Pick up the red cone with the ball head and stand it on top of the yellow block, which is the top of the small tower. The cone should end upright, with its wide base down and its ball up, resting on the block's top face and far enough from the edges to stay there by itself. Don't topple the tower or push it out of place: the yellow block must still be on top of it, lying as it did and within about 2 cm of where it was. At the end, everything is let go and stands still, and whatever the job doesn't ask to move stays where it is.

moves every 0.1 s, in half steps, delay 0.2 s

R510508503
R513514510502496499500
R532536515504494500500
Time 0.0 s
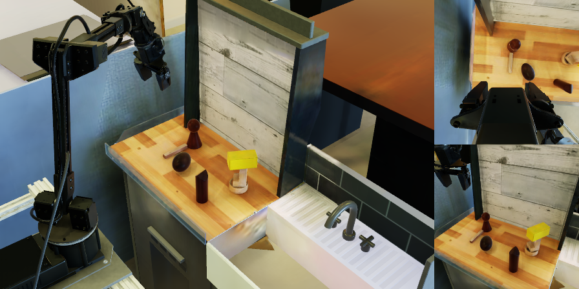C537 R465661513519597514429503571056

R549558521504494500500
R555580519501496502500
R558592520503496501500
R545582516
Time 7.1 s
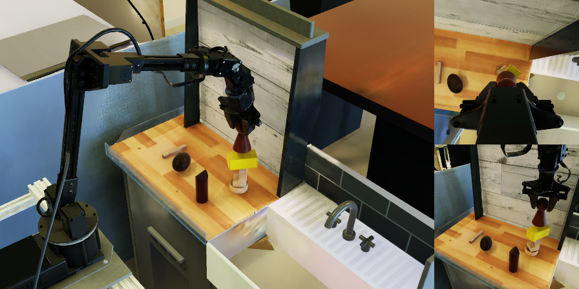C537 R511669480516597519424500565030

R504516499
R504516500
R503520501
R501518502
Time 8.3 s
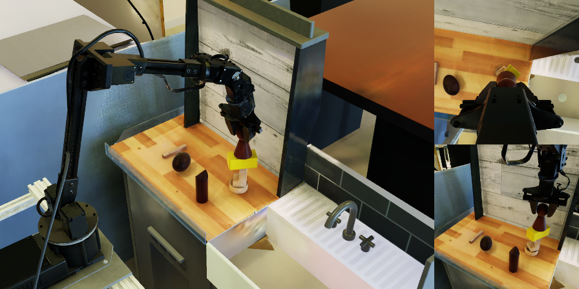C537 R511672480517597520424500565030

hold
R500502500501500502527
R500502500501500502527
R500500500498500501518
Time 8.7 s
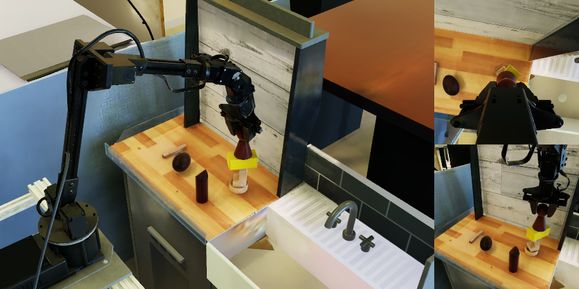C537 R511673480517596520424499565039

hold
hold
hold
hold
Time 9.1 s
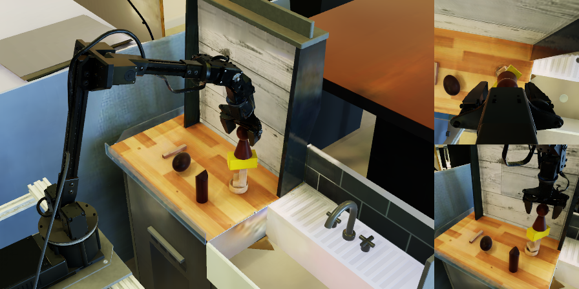C537 R511673480516597520424499565056

R497490499
R499480498
R493462494
R490444491
R489426489
R487420484
R490438485
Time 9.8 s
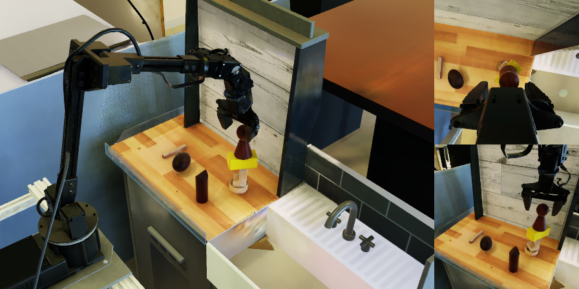C537 R509666478513597519424498565056

R494456490
R495476493
R498486494
R500490496
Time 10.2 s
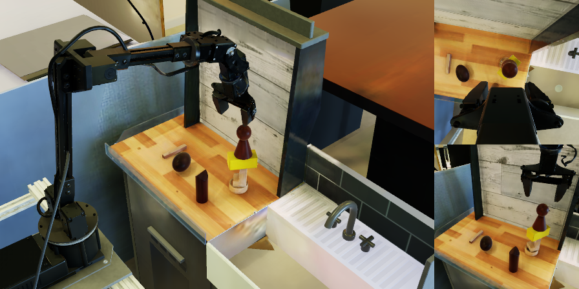C537 R507658477514597520424498565056

R500492496
R499492496
R500490496
R499496498
hold
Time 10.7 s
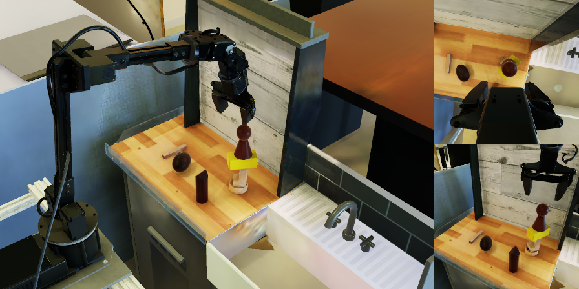C537 R507657476515597519424498565056

hold
hold
hold
hold
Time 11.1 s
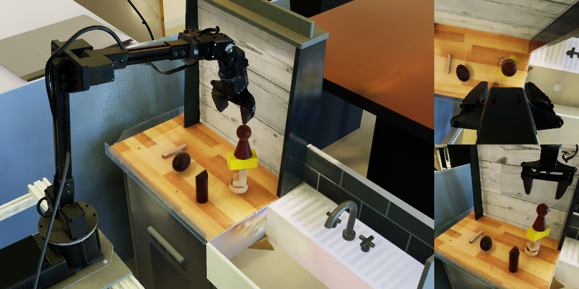C537 R507657476515597519424499565056

hold
hold
hold
hold
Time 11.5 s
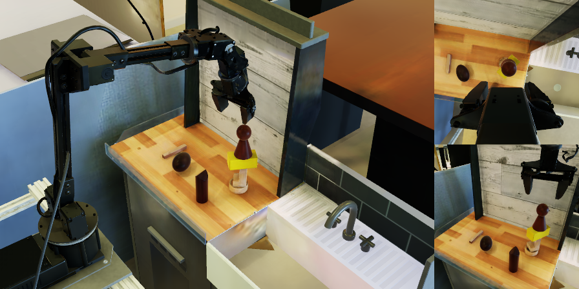C537 R507657476515597519424499565056

hold
hold
hold
hold
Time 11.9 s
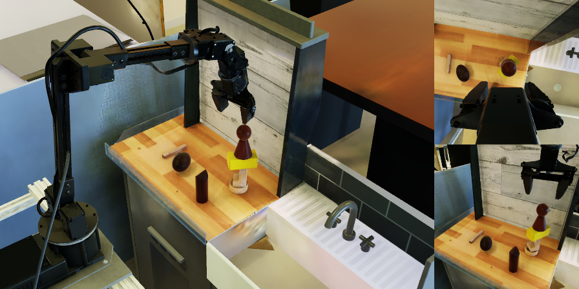C537 R507657476515597519424499565056

hold
hold
hold
hold
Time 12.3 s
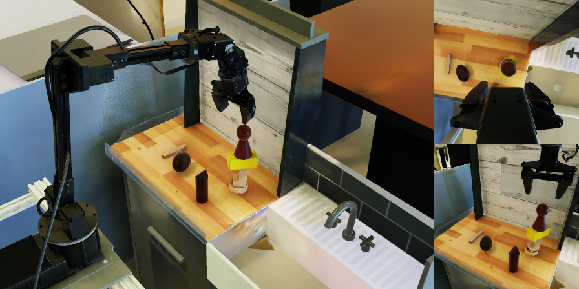C537 R507657476515597519424499565056

done
